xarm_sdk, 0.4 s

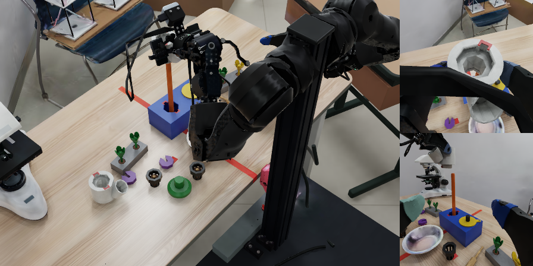R 231 -199 231, 71 67 24, 69 -73 0, 90. L 378 27 318, 85 -22 -48, -25 -97 0, 64. Camera -372 735 1126, 45 -50 -74, -74 -67 0
right.set_servo_cartesian([231.2, -199.1, 230.6, -0.1, -76.1, -136.6])
right.set_gripper_position(762)
left.set_servo_cartesian([378.3, 27.5, 317.9, 180.0, -61.4, -14.5])
left.set_gripper_position(543)

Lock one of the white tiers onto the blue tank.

right.set_servo_cartesian([231.1, -199.0, 230.5, -0.1, -76.0, -136.6])
right.set_gripper_position(767)
left.set_servo_cartesian([384.6, 17.2, 316.0, 180.2, -62.1, -15.3])
left.set_gripper_position(198)
